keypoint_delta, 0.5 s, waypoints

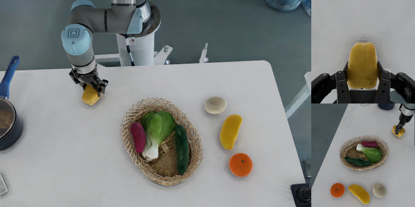R -212 956 562, 0 100 0, -92 0 38, 56. Camera 995, 2 88 47, 100 -2 0

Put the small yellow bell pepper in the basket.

R556415441465500525535500477
